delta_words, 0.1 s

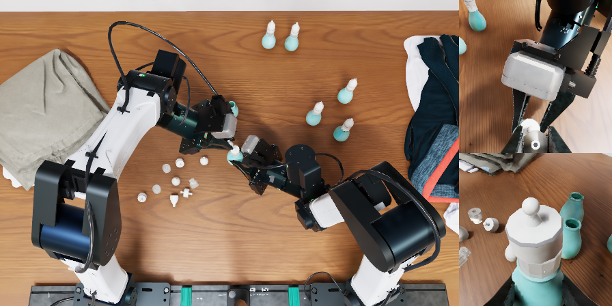R 23 839 283, -80 36 48, 51 0 86, 26. L 2 741 282, 78 60 -17, -18 -4 -98, 18. Camera 908, 1 94 33, 100 -1 0

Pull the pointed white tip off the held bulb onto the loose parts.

R right 1 down 1 near 1 tipaway 0 close 10 L left 27 down 25 away 15 tipaway 3 tipleft 4 close 14
